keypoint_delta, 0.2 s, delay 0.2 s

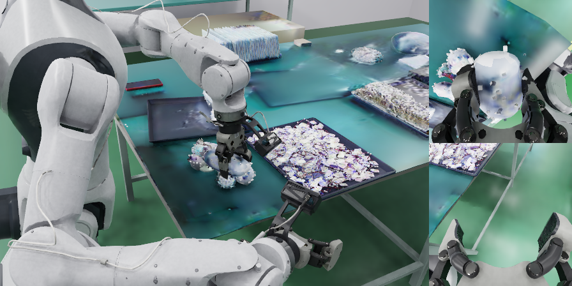R 202 566 562, 62 34 70, 75 0 -66, 121. L 47 566 799, 8 99 -7, -61 -1 -79, 56. Camera 690, 0 52 85, 100 0 0

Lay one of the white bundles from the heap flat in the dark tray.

R500500500 L453499583523500533480498465
